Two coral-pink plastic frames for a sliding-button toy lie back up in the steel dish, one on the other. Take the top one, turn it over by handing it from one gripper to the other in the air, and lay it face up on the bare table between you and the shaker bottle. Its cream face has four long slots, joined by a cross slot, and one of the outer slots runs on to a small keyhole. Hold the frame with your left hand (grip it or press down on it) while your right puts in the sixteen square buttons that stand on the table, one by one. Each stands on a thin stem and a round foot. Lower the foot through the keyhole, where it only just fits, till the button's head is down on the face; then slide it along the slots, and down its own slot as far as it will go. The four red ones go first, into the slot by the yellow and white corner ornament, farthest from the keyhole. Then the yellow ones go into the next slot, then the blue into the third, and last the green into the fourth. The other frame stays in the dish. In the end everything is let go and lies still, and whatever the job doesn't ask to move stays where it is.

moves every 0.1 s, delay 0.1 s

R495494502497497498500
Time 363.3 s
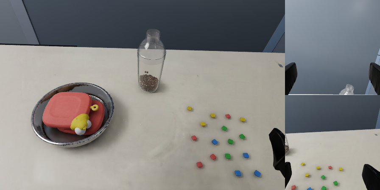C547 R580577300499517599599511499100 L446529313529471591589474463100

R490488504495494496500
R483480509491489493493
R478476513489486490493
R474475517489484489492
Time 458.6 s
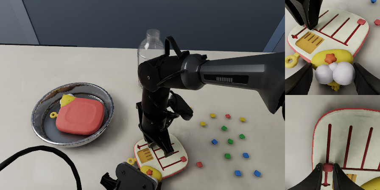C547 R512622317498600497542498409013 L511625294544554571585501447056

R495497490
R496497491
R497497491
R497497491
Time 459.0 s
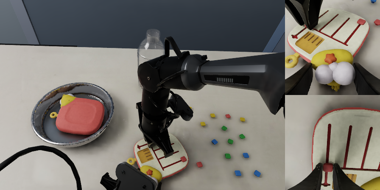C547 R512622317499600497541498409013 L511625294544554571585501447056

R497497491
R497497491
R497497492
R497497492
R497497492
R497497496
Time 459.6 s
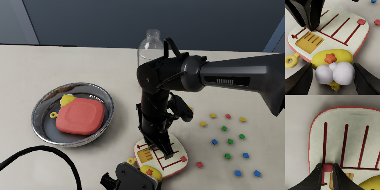C547 R513622315501600496541496409013 L511625295544554571585501447056

R496498501
R496498503
R496498503
R496498503
R496498503
R497498503
R497498503
R497499503
R497499503
R498499503
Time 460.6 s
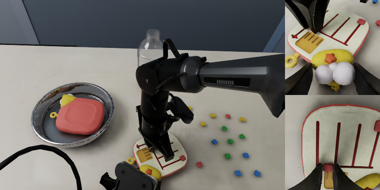C547 R512622314500600495541495409013 L510625295544554572585500448056

R499499503
R499499503 L501500498
R499499503 L501500498
R499499503 L501500498
R499499503 L501500498
R500499502 L501500498
hold
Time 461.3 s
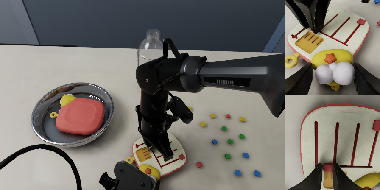C547 R512622315500600496541496409013 L510625295543554572586500448056

hold
R502500496
R503500491
R507500485
R509500479
R511499475
R512499474
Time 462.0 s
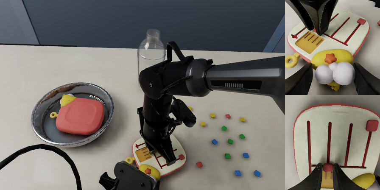C547 R514622311499600497541498409013 L510625295543555572586500448056

R512499474
R512499474
R511499477
R510499479
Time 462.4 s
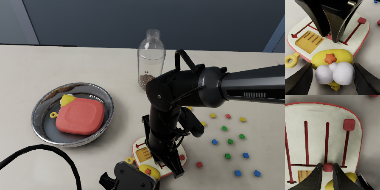C547 R517621304499600497541498409013 L510625295543555572585500448056

R508498482
R507498485
R505498492
R503498498
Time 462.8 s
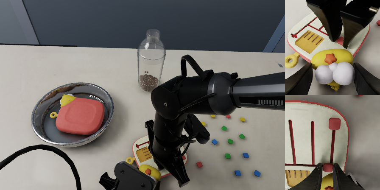C547 R518621301499600498541498409013 L510625295544554572585500448056

R501499502
R500499505
R499499504
R502499504
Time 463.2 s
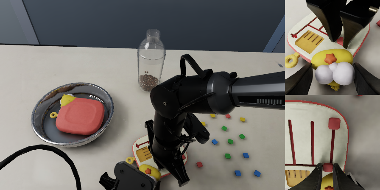C547 R518621302499600497541497409013 L510624295544554572585500448056

R504499504
R507500503
R509501501
R511502499
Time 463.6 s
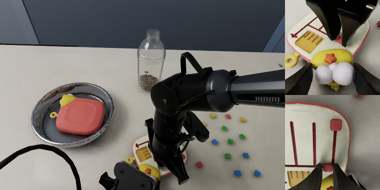C547 R518621302499600496541497409013 L510624295544554572586500448056

R511502499
R510501499
R510501500
R510501500
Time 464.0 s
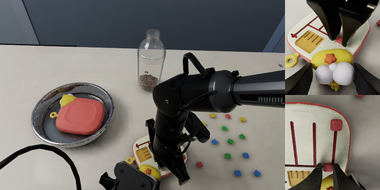C547 R518621302497600497541498409013 L510625295544554572585500448056

R510501500
R510501500
R509501500
R508501500
R507502500
R506502500 L498501501
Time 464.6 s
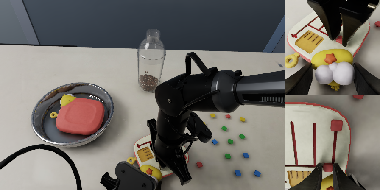C547 R519621302497600496541498409013 L511624295544554571585500447056

R505502500 L498501501
R504502500 L498501501
R504501500 L498501500
R503501500
R503501500
R503501500
R502501500
R502501500
R502501500
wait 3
R498501500
R495501500
R492500500
R489500500
R490500498
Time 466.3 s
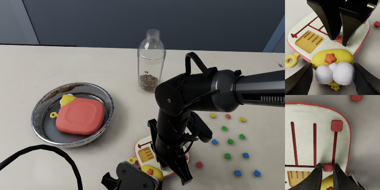C547 R520621302499600496541497409013 L511624295545554571585499447056

R490500495
R492499493
R493499491
R494498489
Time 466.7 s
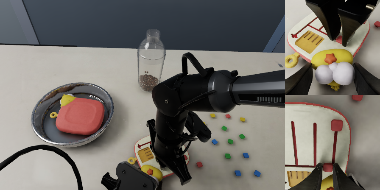C547 R519621302500600496541497409013 L511625295544554571585499447056

R496496487
R494496492
R493497497 L499499502
R491497500 L499499502
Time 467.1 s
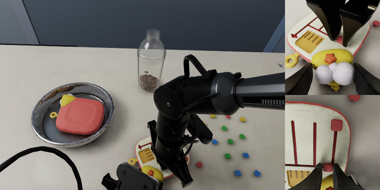C547 R520621301500600497541498409013 L512624294545554571585500447056

R490497503 L499499502
R492498504
R494498503
R497499501
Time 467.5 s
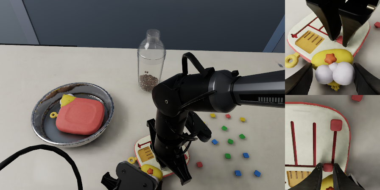C547 R519620302500600497541497409013 L511624295544554572585500448056

R500501499
R502502498 L500501498
R502502498
R502501499
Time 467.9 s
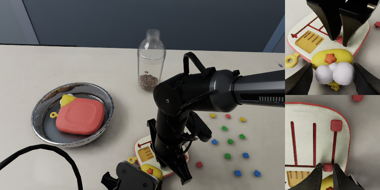C547 R520621302499600496541497409013 L511624295544554571585500447056

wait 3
R498501499
R495501499
R492501500
R490500500
R489500497
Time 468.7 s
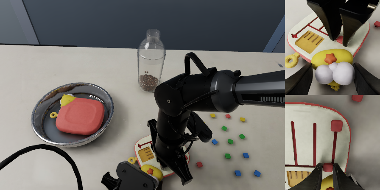C547 R519621302499600496541497409013 L511624295544554571585500447056

R489500493
R491499491
R492498490
R494497488
